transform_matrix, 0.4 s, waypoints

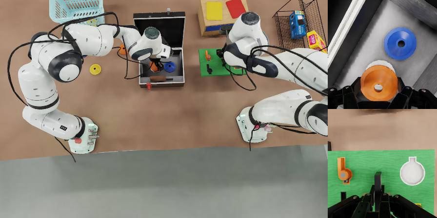R 322 -348 192, 0 0 -100, -3 -100 0, 13. L 373 45 50, 0 0 -100, -86 -51 0, 76. Camera -156 16 1217, 20 0 -98, -6 -100 -1
right matrix: 1.000 -0.027 -0.002 0.322 -0.027 -1.000 -0.003 -0.348 -0.002 0.003 -1.000 0.192; gripper: 0.013
left matrix: 0.514 -0.858 0.000 0.373 -0.858 -0.514 -0.002 0.045 0.001 0.001 -1.000 0.050; gripper: 0.076

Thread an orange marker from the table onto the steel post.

right matrix: 1.000 -0.026 -0.002 0.322 -0.026 -1.000 -0.003 -0.348 -0.002 0.003 -1.000 0.192; gripper: 0.000
left matrix: 0.514 -0.858 -0.002 0.374 -0.858 -0.514 -0.003 0.044 0.001 0.003 -1.000 0.036; gripper: 0.035
